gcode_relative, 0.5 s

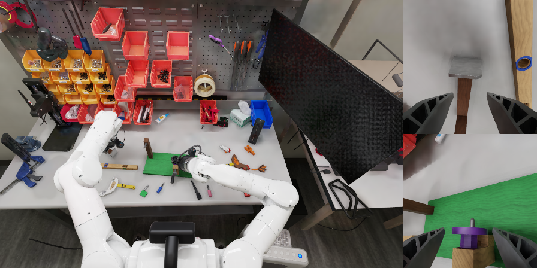R 483 34 88, 54 43 -72, -4 -84 -54, 57. L 573 431 78, 14 34 -93, -94 33 -2, 39. Camera -81 -61 1046, 62 -2 -78, 0 -100 3

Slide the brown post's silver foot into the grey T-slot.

T1 G91 G1 X0.0 Y0.0 Z0.0 A0.0 B0.0 C0.0 S56.5
T2 G91 G1 X14.4 Y15.2 Z-13.1 A2.8 B-0.8 C-3.4 S37.6
